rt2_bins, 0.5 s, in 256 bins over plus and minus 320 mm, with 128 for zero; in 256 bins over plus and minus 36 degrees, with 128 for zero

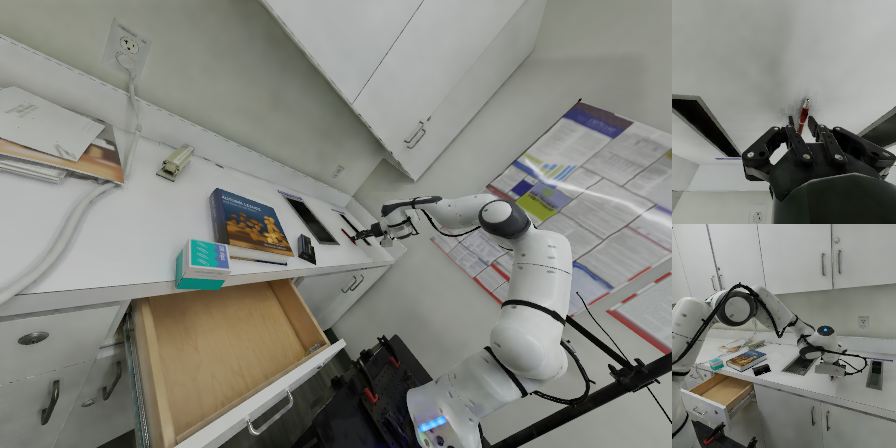R 656 -342 22, 46 2 -89, -4 100 0, 32. Camera 241 692 357, 46 -84 -29, -60 -53 60

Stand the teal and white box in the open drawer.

0 124 132 149 128 128 128 162
